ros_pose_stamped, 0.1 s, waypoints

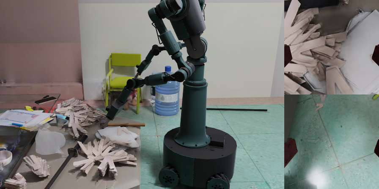R 576 -406 195, 52 -1 -85, -2 -100 0, 86. L 481 418 160, 49 2 -87, 0 -100 -2, 86. Base. Head 31 64. Camera -211 1971 942, 28 -90 -34, -95 -30 0
right_pose: {position: {x: 0.5759, y: -0.4062, z: 0.1949}, orientation: {x: 0.963, y: -0.009, z: 0.270, w: 0.005}}
right_gripper: {position: 0.0860}
left_pose: {position: {x: 0.4808, y: 0.4179, z: 0.1598}, orientation: {x: -0.967, y: 0.001, z: -0.254, w: 0.009}}
left_gripper: {position: 0.0860}
base: {forward: 0.0000, left: 0.0000, turn_left: 0.000}
head: {pan: 0.550, tilt: 1.119}

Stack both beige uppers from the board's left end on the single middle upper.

right_pose: {position: {x: 0.5759, y: -0.4053, z: 0.1949}, orientation: {x: 0.963, y: -0.009, z: 0.270, w: 0.004}}
left_pose: {position: {x: 0.4808, y: 0.4176, z: 0.1597}, orientation: {x: -0.967, y: 0.000, z: -0.254, w: 0.009}}
base: {forward: 0.0187, left: 0.0076, turn_left: -0.021}
head: {pan: 0.548, tilt: 1.118}
